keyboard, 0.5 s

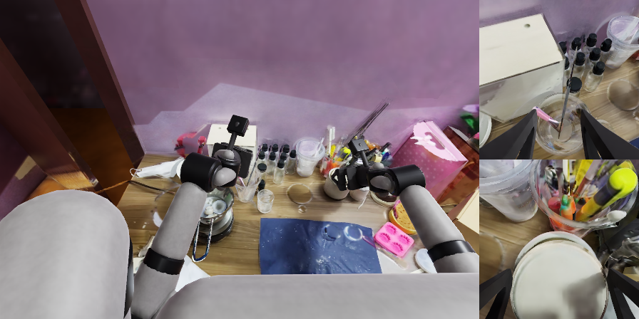R 343 591 506, -17 73 67, 97 -1 26, 83. L 4 468 473, 34 58 74, 91 0 -41, 39. Base. Camera 686, 0 71 70, 100 1 0

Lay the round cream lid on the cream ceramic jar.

R> d1 r1 w1 z7
